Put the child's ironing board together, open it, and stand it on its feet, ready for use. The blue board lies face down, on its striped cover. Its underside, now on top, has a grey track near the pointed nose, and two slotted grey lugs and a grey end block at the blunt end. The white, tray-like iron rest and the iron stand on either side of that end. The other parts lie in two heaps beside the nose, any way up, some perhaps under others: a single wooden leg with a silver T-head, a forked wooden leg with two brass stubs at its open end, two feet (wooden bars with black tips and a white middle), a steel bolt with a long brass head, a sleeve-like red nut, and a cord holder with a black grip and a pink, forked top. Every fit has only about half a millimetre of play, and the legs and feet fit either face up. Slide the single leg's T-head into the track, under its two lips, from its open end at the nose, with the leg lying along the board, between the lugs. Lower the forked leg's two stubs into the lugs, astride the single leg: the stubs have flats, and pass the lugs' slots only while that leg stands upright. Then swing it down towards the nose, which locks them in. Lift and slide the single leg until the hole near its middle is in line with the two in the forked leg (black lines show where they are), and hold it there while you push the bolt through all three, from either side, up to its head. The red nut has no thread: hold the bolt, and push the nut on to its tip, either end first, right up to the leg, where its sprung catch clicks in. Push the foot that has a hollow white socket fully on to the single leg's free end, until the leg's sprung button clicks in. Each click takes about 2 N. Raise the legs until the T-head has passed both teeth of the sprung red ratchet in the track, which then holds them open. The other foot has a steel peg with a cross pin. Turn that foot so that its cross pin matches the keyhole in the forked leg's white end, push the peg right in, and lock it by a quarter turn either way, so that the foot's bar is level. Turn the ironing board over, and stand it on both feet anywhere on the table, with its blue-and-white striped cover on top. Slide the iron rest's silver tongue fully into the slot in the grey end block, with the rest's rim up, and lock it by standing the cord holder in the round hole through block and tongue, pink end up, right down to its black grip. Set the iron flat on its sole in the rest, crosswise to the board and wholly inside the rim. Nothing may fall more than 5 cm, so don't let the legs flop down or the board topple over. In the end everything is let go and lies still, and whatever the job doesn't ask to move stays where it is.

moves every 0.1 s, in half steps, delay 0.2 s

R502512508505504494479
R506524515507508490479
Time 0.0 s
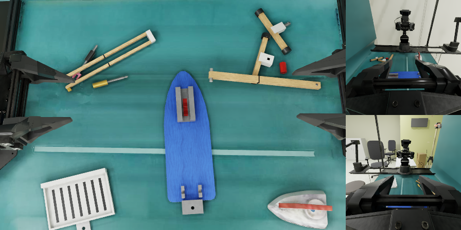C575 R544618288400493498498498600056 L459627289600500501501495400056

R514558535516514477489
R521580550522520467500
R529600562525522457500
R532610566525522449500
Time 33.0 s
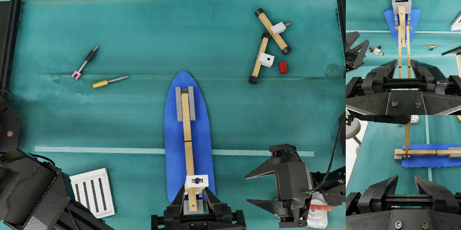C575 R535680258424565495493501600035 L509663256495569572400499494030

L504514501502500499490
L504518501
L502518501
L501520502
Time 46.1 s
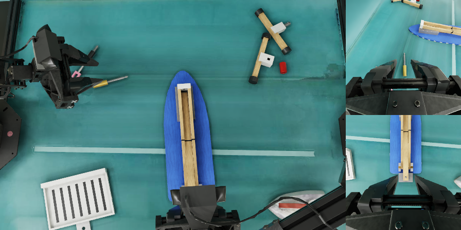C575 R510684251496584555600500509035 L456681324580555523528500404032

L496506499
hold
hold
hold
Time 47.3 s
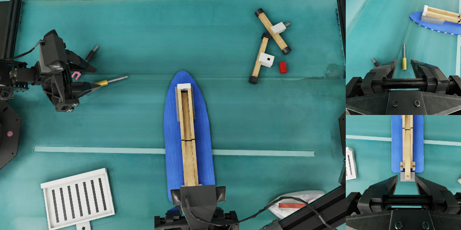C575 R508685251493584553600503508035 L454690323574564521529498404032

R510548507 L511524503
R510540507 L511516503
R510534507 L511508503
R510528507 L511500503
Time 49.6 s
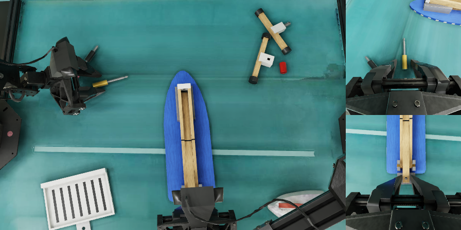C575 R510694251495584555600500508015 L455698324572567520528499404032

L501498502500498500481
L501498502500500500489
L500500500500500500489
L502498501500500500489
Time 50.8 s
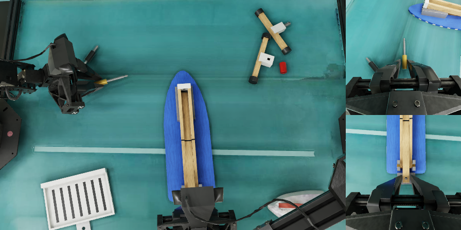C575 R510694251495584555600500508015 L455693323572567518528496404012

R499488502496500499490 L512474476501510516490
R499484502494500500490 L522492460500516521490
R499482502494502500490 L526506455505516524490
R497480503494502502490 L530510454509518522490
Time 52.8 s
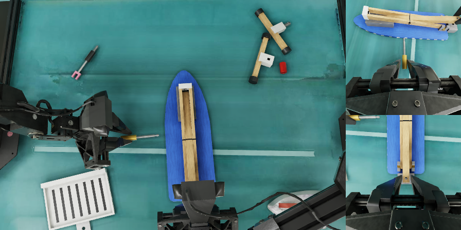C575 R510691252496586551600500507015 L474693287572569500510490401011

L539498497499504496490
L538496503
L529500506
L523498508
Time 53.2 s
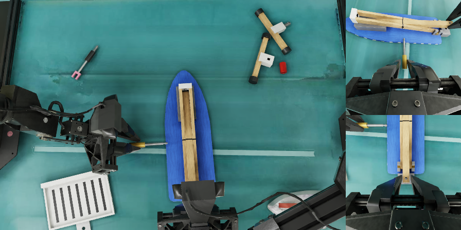C575 R510691252496586551600500507015 L480694284573568495506485401011

L514498506
L510498505
L508496506
L508496506
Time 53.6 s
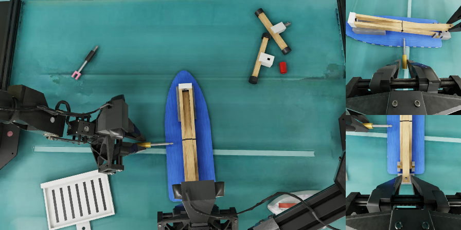C575 R510691252496586551600500507015 L482694284573568494506486401011

L506498507
L506498505
L506498505
L504498501
hold
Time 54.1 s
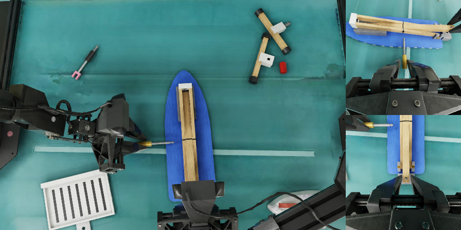C575 R510691252496586551600500507015 L483694285574567495506486401011

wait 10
R500498500
L502500501
L505498503
L507500502501500498490
L507498502
L509498502
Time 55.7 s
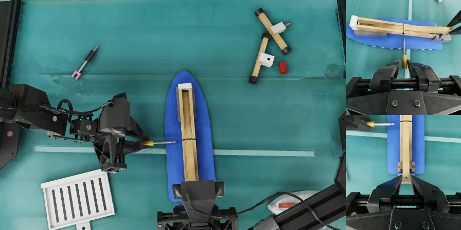C575 R510691252496586551600500507015 L484693285574567495506485401011

L509498502
L507500502
L507500502
L505500503
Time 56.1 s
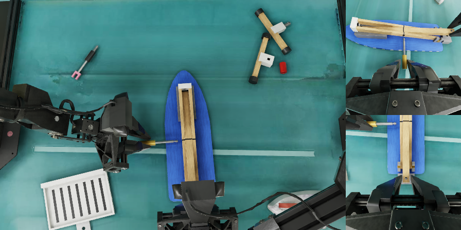C575 R510691252496586551600501507015 L485693285575566495507485401011

L504500501
hold
hold
hold
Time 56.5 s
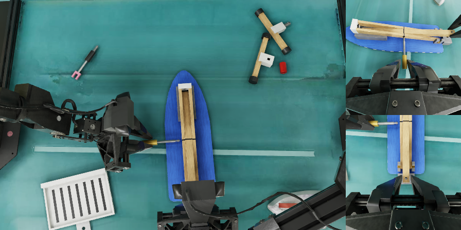C575 R510691252496586551600501507015 L486693285575566495507485401011

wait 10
L501498502
L502500501
L505500503
L504500501
L504500501
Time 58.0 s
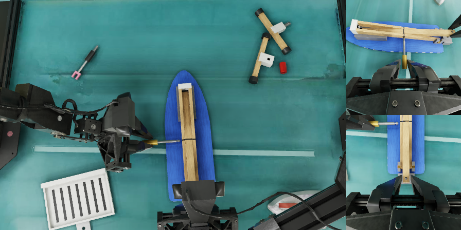C575 R510691252496586551600501507015 L486693285575566495506486401011

L505500503
L505500503
L505500503
L505500503
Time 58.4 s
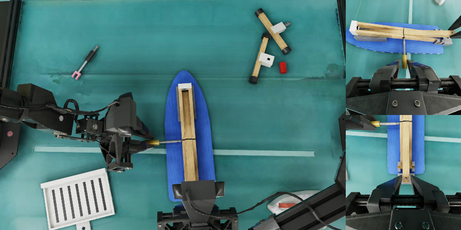C575 R510691252496586551600501507015 L487693285575566495506486401011

L506498505
L506498505
L505498503
L504500501
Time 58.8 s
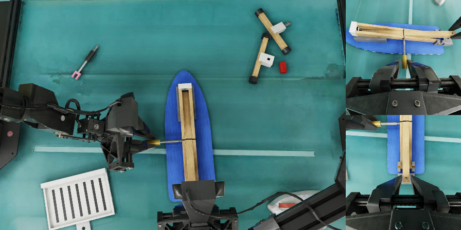C575 R510691252496586551600501507015 L488693286575566495506486401011

L505500503
L505500503
L504500501
L506500500
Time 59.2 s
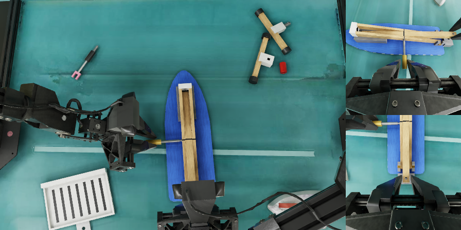C575 R510691252496586551600501507015 L488693286575566495506486401011

L506500498
L506498498
L504498501
L507498502
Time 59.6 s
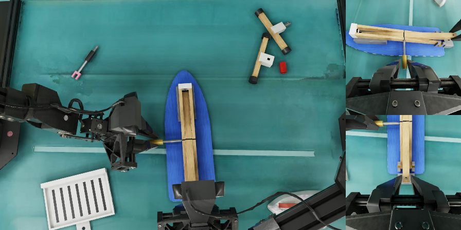C575 R510691252496586551600501507015 L489693286575566495506486401011

L506498500
L507498502
L505498503
L502498501
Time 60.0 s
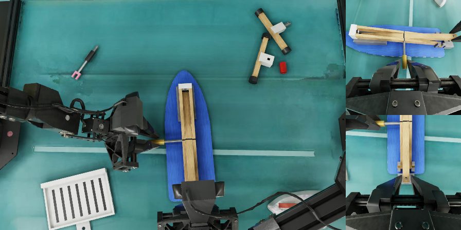C575 R510691252496586551600501507015 L490693286575566495506486401012

hold
hold
hold
hold
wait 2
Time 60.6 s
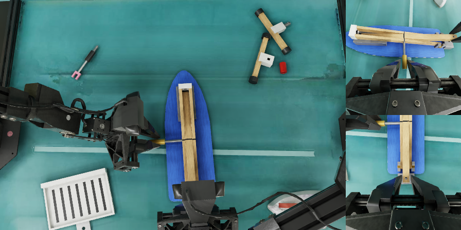C575 R510691252496586551600501507015 L490693286575566495506486401012

R500500500498500501515
R499500498498500501515
R500500500500500500512
hold
hold
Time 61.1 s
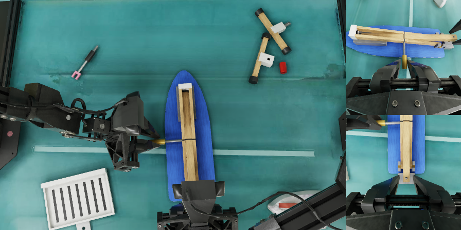C575 R510691252495586551600501508028 L490693286575566495506486401012

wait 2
R502498499
R501494498
R506480500496492501500
R509466504494482502500
R522458519488462503521
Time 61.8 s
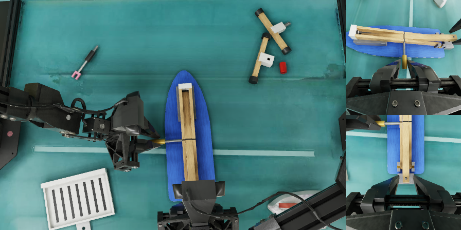C575 R510691252495586551600501508029 L490693286575566495506486401012

R536460531485444504521
R548466542481430506511
R552472551479424506500
R553478553479424506500
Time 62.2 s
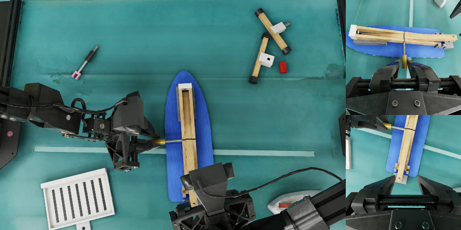C575 R515683256482589542594504534049 L490693286575566495506486401012

R557482552478426504500
R543494548482430509500
R527506544484434515500
R501530548495436524500
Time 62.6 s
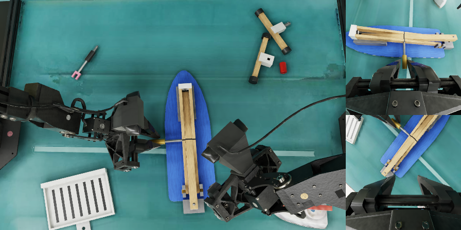C575 R524677266463591517566513574049 L490693286575566495506486401012

R480546554501440533500
R467558558514442542500
R460562562522444548500
R465566552529452542500
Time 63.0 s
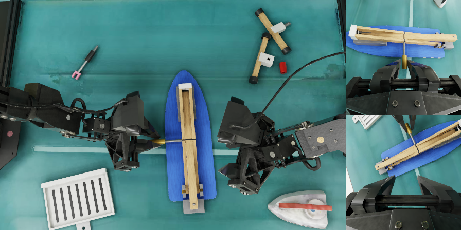C575 R523680276444583498527520594049 L490693286575566495506486401012

R472568548530462537500
R484564532517484524500
R496562522508494512500
R507554508 L502500501
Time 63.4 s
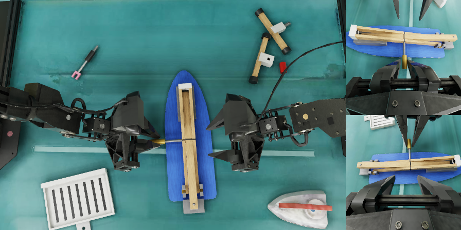C575 R517688285426566493493503600049 L490693286575566495506486401012

R512548505
R511538503 L506502500
R513532502 L508504500
R511524503 L511504501
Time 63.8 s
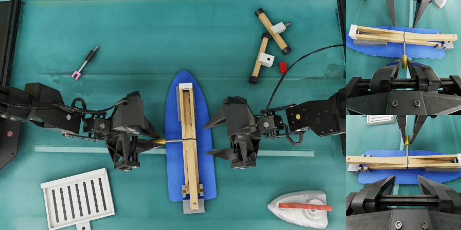C575 R516694287423563493491500600049 L491693286575566495506486401012

R509522502 L510504499
R507520502 L510504499
R507518502 L510504497
R507518502 L510502497
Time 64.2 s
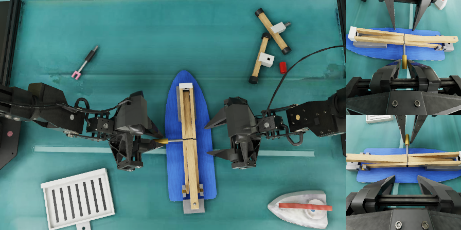C575 R517696287423563493491500600049 L493693286575566495506486401012

R507518502 L510502497
R505514503 L512502499
R502510501 L512502499
R505510503 L510502499
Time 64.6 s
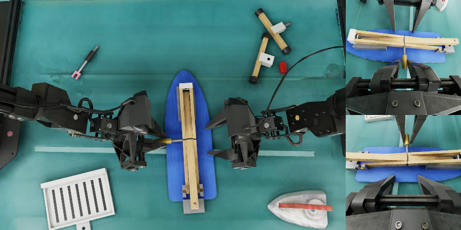C575 R517697287423563493491500600049 L494693286575566495506486401012

R504508501 L513502500
R504508501 L513502500
R507510502 L513504500
R504508501 L515502500
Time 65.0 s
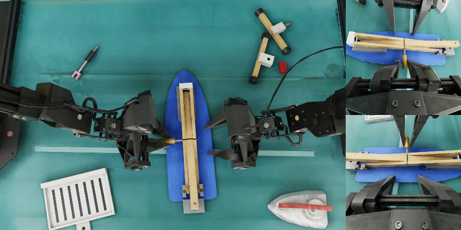C575 R517697287422563493491500600049 L496693286575566495506486401012

R506508500 L516502499
R504508501 L516504499
R505508503 L515504500
R504508501 L512502499
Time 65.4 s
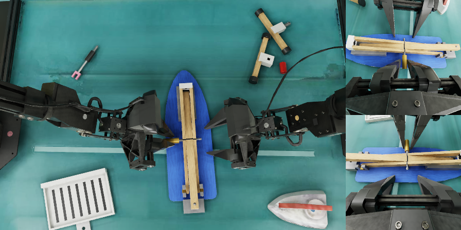C575 R517697287422563493491500600049 L499693286575566495506486401012

R504506501 L508500500
R504508501 L506500498
R504506501
R504506501
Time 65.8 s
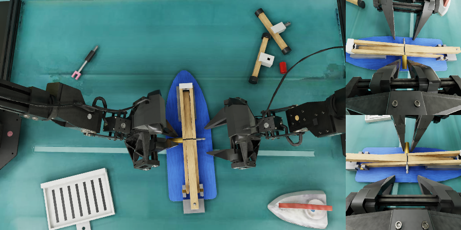C575 R517697287422563493491500600049 L501693287575566495506486401012

R504506501
R504508501
R504508501
R504506501
R502506501
R502506501
R504506501
R504508501
R504508501
R502506501
R501500502
R501496502
R507480504501502496500
R514464506
R534452523501514502500
R555450538501522504500
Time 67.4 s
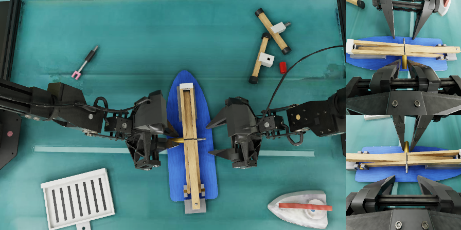C575 R518696288424565494492500600049 L501693287575566495506486401012

R574460568502538508485
R589470591500550508485
R595476605500558508492
R597480609500562508500
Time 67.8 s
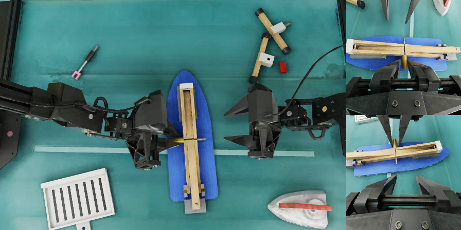C575 R529690296424564507507499600039 L501693287575566495506486401012

R600482608502562508500
R600482608503560510500
R597484605502558508500
R596486601504556507500
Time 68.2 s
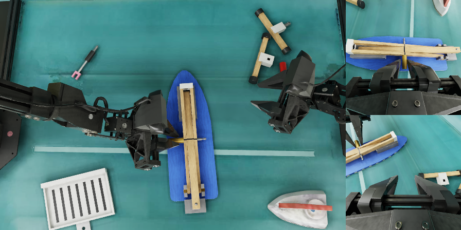C575 R547687315429561535543499590035 L501693287575566495506486401012

R572490577504542505500
R553492553503530503500
R524494526501514502500
R509498510
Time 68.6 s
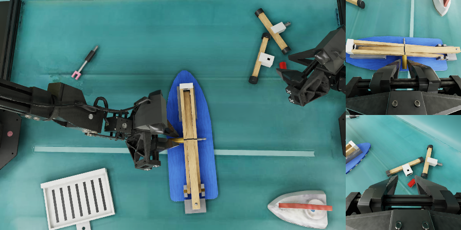C575 R563685332441558556569500572035 L501693287575566495506486401012

hold
hold
hold
R498500501501504502493
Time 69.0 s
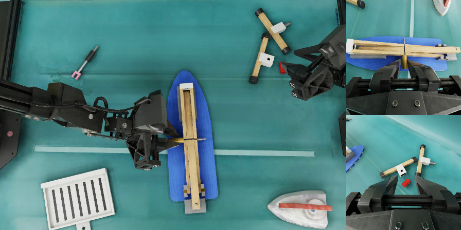C575 R565684334443558559572500569035 L501693287575566495506486401012

R498498501501508504493
R494496502502518506495
R496498501502526506500
R495496504502536506500
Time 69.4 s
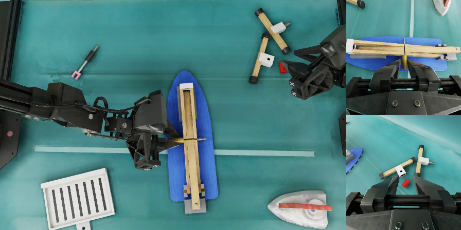C575 R566684335445557561575501566029 L501693287575566495506486401012

R492492509504544505500
R492492509505552503500
R493492506504556501500
R498494501501558498500
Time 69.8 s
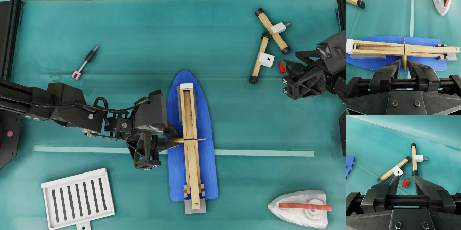C575 R566684335459555573588502547028 L501693287575566495506486401012

R498496499498560499500
R497498497496548499500
R496498495496534501500
R492496494498518501500
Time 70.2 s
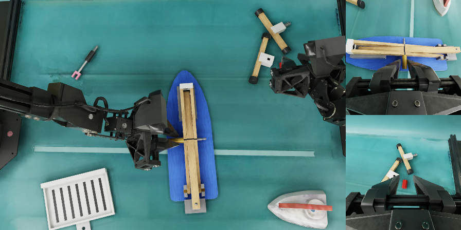C575 R567684335488556582599500514028 L501693287575566495506486401012

R491496496
R489496497
R489496497
R489496497
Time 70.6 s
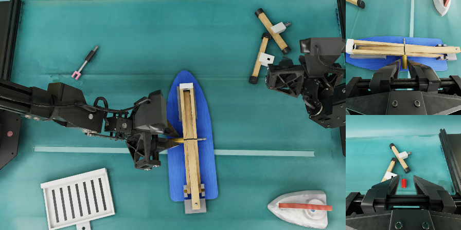C575 R568684335498557582600500502028 L501693287575566495506486401012

R489496497
R491496498
R494496500
hold
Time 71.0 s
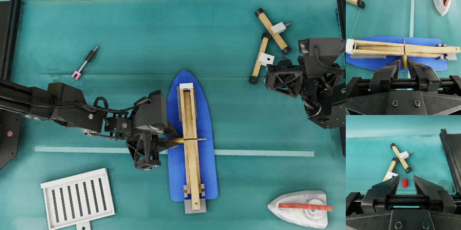C575 R567684335498557582600500503028 L501693287575566495506486401012

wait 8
R500508500
R500516500
R500532500
R502546499
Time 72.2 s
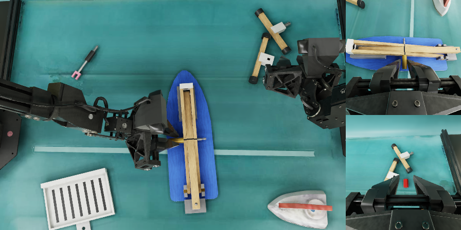C575 R567684335498557582600500503028 L501693287575566495506486401012

R502550499500498500500
R506550498
R510544499
R512538499
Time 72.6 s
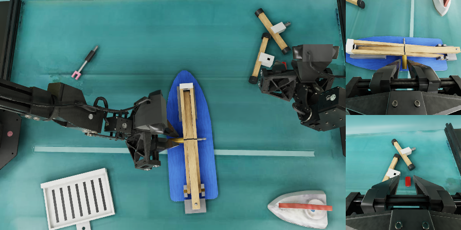C575 R565691335496557582600502503028 L501693287575566495506486401012

R512528499
R512520499
R512512499
R510508499
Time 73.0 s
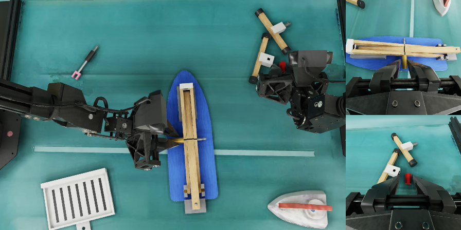C575 R565696335496556583600502504028 L501693287575566495506486401012

R512506499
R512506499
R512506499
R510506499
R512504499
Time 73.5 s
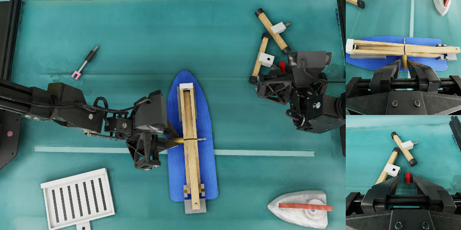C575 R565697335496556583600502504028 L501693287575566495506486401012

R510502499
R506502498
hold
hold
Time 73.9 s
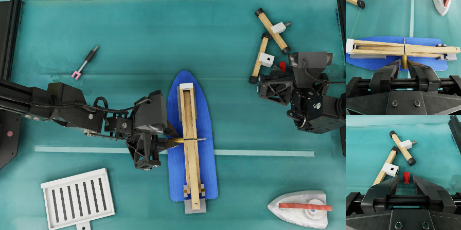C575 R566697335496557582600501504028 L501693287575566495506486401012

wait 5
R500500500498500501472
R501500502499500498472
R501498502500500500486
R501498502500500500486
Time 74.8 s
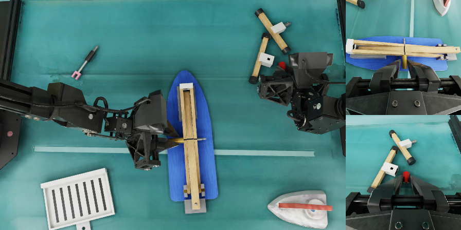C575 R566698334496557582600501504014 L501693287575566495506486401012

R501498502500500500486
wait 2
R498490501
R498480501
R498458501
R500440500
R491440490501490502490
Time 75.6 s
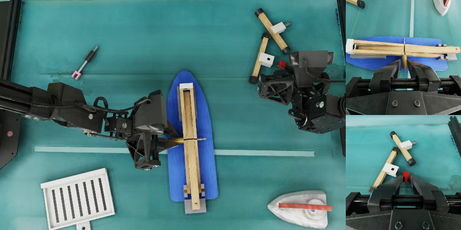C575 R566695334496557582600500505014 L501693287575566495506486401012

R482448480501480502490
R462474457501456502490
R445494439501436502490
R434510425500422500490
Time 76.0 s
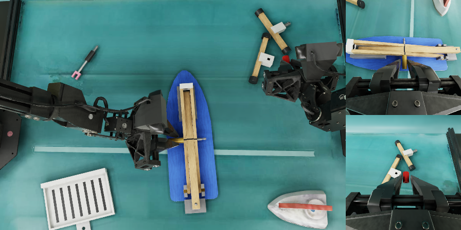C575 R565686332489557581599501513014 L501693287575566495506486401012

R430514418500418500490
R432516416500418500490
R431518414500416500490
R435518415499418498490
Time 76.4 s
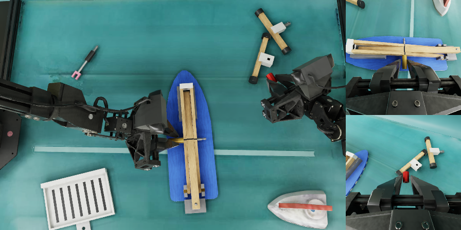C575 R554687321455557569584501554014 L501693287575566495506486401012

R440522415501420498490
R444520423501426498490
R447520426501430498490
R450520429501432498490
